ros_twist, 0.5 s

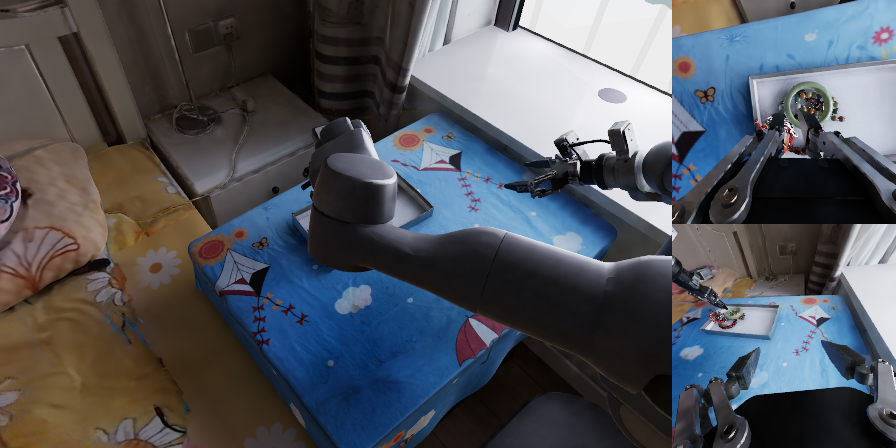R 416 -202 179, 81 15 -57, 18 -98 0, 88. L 673 118 55, 33 -8 -94, -21 -98 1, 20. Camera 48 581 904, 52 -41 -75, -62 -78 0

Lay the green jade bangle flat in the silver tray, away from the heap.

right_twist: {linear: {x: 0.000, y: 0.000, z: 0.000}, angular: {x: 0.00, y: 0.00, z: 0.00}}
right_gripper: {position: 0.088}
left_twist: {linear: {x: 0.008, y: 0.000, z: -0.027}, angular: {x: 0.00, y: -0.01, z: -0.02}}
left_gripper: {position: 0.020}
